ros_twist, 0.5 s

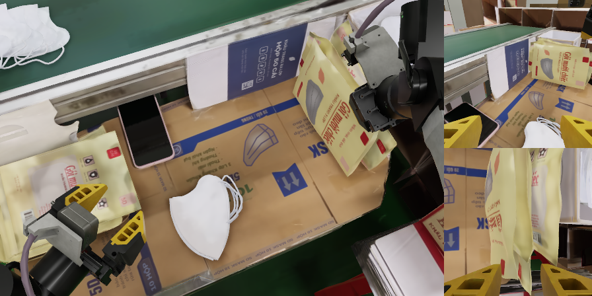R 353 -291 211, 45 -11 -89, 22 -95 22, 28. L 269 105 214, 68 -73 -8, -73 -68 1, 60. Camera 59 7 806, 41 -9 -91, -21 -98 0

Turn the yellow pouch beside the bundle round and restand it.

right_twist: {linear: {x: 0.002, y: 0.000, z: 0.000}, angular: {x: 0.00, y: -0.01, z: 0.00}}
right_gripper: {position: 0.028}
left_twist: {linear: {x: 0.000, y: 0.000, z: 0.000}, angular: {x: 0.00, y: 0.00, z: 0.00}}
left_gripper: {position: 0.060}
